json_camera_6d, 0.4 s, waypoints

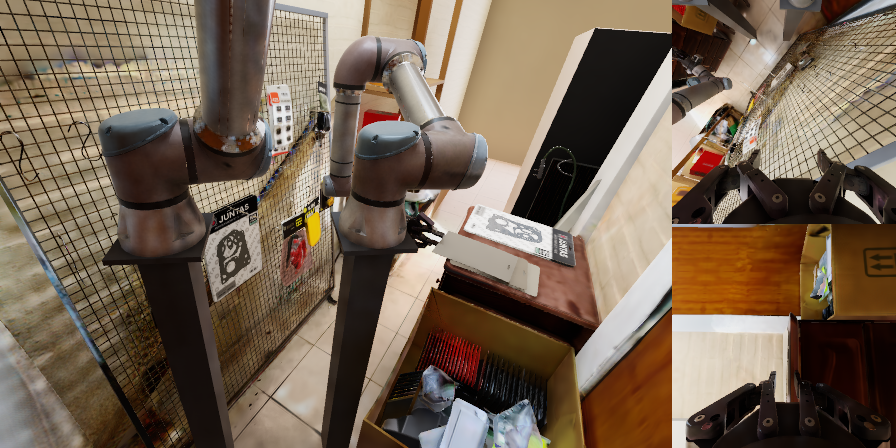R 340 51 1027, 81 37 -46, -9 85 52, 31. L -310 -544 719, -20 46 86, -97 0 -23, 87. Camera 563, 9 -85 -53
{"right": {"position": [0.340, 0.051, 1.027], "rotation": [-0.586, 0.380, -0.715, -0.088, 0.848, 0.523], "gripper": 0.031}, "left": {"position": [-0.310, -0.544, 0.719], "rotation": [0.104, 0.888, -0.449, -0.974, 0.000, -0.226], "gripper": 0.087}}

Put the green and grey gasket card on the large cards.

{"right": {"position": [0.350, 0.056, 1.022], "rotation": [-0.588, 0.380, -0.714, -0.089, 0.847, 0.524], "gripper": 0.032}, "left": {"position": [-0.310, -0.544, 0.719], "rotation": [0.104, 0.888, -0.449, -0.974, 0.000, -0.226], "gripper": 0.088}}
